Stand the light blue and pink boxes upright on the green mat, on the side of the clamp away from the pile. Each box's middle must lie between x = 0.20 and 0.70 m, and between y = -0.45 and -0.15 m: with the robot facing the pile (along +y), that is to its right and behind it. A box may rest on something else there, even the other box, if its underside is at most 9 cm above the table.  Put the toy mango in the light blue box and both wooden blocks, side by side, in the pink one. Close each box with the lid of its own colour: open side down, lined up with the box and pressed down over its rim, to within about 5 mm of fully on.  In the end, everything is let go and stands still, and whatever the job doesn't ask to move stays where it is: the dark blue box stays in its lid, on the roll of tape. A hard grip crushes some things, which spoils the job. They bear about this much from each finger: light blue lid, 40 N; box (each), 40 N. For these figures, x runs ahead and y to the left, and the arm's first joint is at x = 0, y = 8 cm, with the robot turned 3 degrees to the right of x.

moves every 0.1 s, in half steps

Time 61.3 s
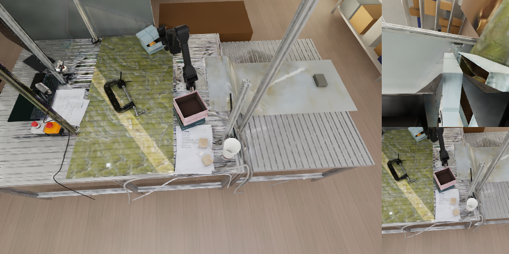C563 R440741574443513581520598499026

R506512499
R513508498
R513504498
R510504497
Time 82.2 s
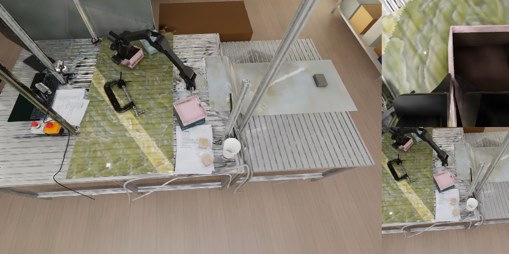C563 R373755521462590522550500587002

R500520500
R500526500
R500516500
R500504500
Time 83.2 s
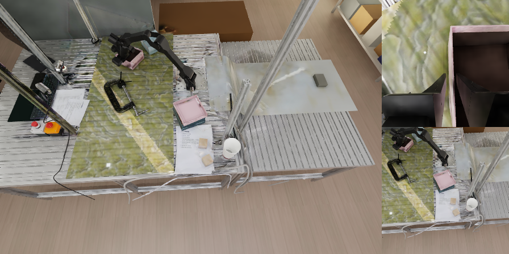C563 R374759521462590522550500587027

R500482500500500500540
R500476500500500500531
R500474500500500500517
R500474500
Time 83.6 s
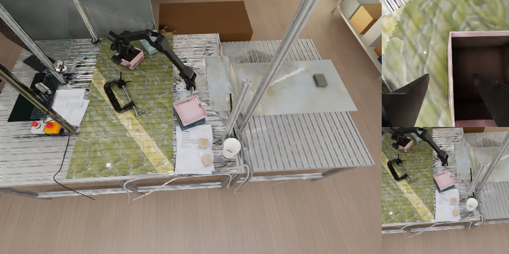C563 R374755521462590522550500587069

R500474500
R498474501
R500474500
R500472500
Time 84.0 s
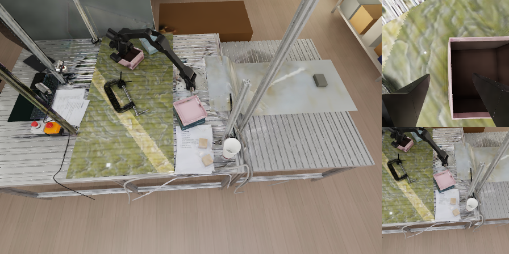C563 R374750521462590522550500587067

R500474500
R500474500
R500484500
R500494500
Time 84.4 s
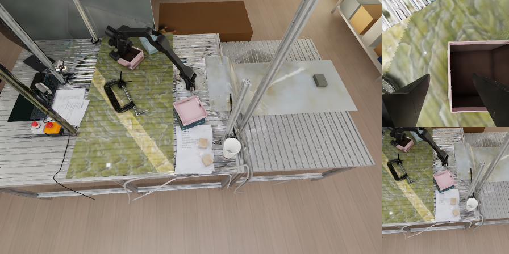C563 R374746521462590522550500587067

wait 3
R497500493500498500500
R490500474500494500500
R483502446499488498500
R477502416499482498500
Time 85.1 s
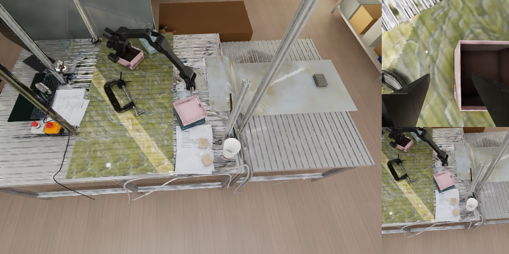C563 R371746514461590520545500589067

R474500390499478498500
R475502361498472496500
R480502339498468496500
R489502319497464495500
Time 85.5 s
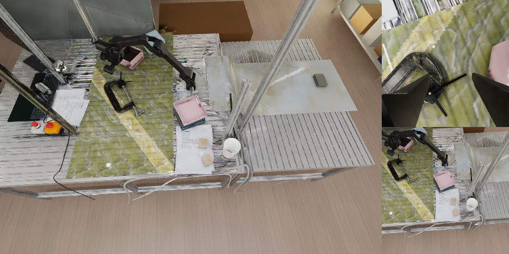C563 R367746485460591511526500597067

R502502301497460495500
R518500287499456494500
R537502276499454494500
R559502272499452494500
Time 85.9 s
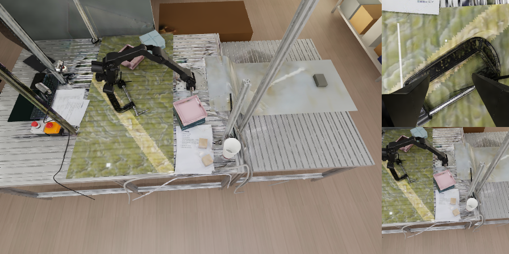C563 R371747442463593498495500600067

R584502269499450494500
R607502274501448493500
R630502285503448492500
R653500296504446494500
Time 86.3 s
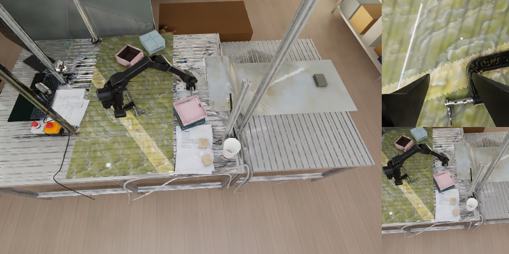C563 R394747397471595487460500592067

R670502314504448494500
R684502334504448494500
R696502357504448494500
R702500381505450496500
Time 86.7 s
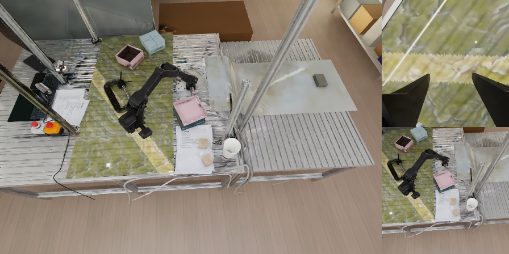C563 R431747364481596480429500571067

R706500401505452496500
R702500425505452497500
R696500446505454497500
R684502467505458497500
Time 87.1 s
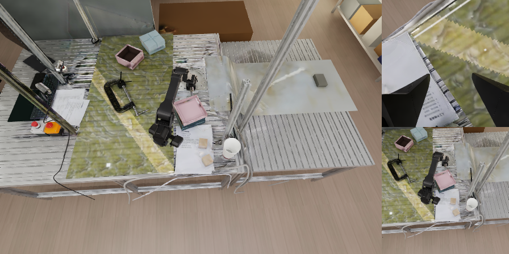C563 R471748350490597479410500544067

R670500480505462497500
R652498494504466498500
R631498501504472500500
R610500507504476500500
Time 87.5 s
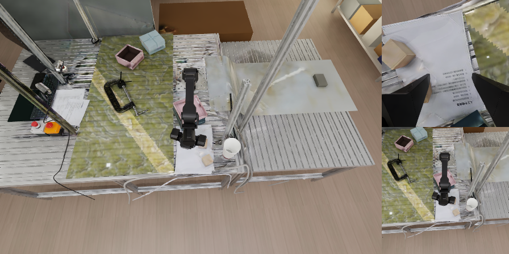C563 R501747349495598480403500523067

R588498509502480499500
R562502510502486499500
R536500505502492499500
R512498501
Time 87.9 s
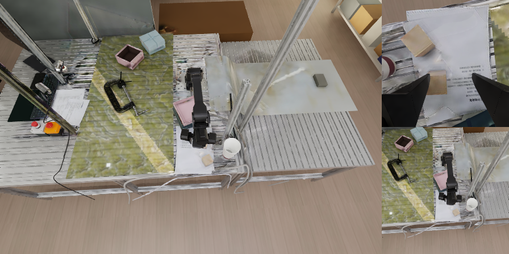C563 R512747350497598481401500514067

hold
hold
hold
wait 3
R513506509500498500500
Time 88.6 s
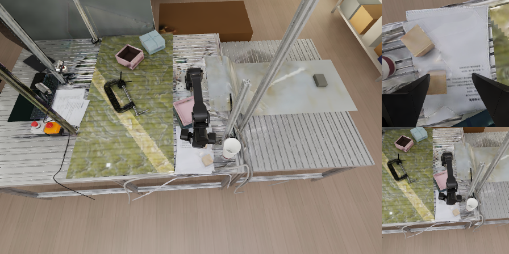C563 R512747350497598482401500514067

R538522533500490500500
R556534553503486501500
R548530548502488499500
R520512524
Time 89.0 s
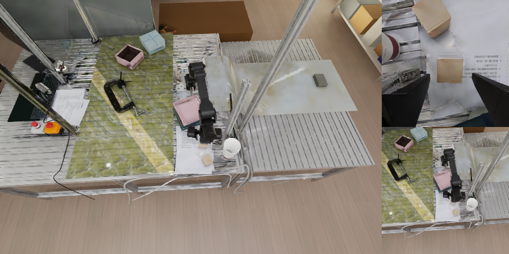C563 R520753359499599483400500506067

R502502504
R498498496
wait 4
R499496498500502500500
R498490492500506500500
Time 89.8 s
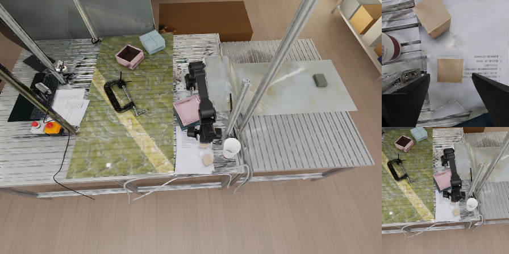C563 R520752358499598482400500507067

R499486489500508500500
R499494494
hold
hold
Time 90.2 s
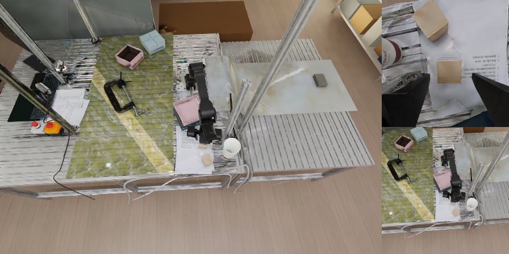C563 R520751357498598482401500511067

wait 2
R501528497
R500578500500506500500
R500594504500506500500
R500556504
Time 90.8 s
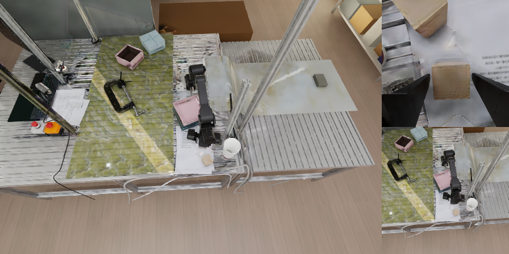C563 R520764358498598483401500513067

R503512501
hold
hold
hold
hold
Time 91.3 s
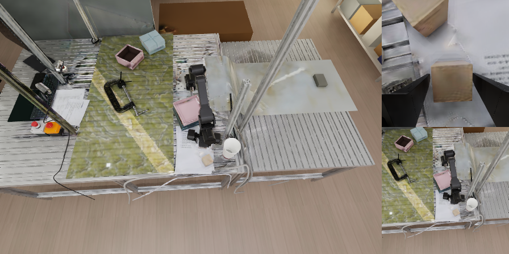C563 R520764358498598482401500513067

R500498500500500500460
R500500500500500500460
R499500498500500500460
R500500500500500500460
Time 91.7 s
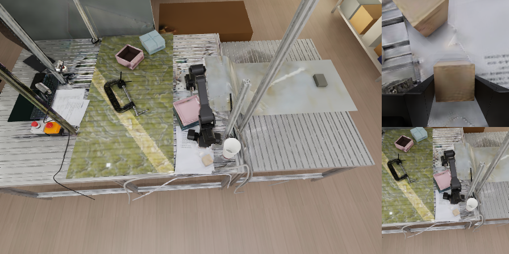C563 R520764358498598482401500513045

R500500500500500500460
R500500500500500500460
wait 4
R496486495
R484446490
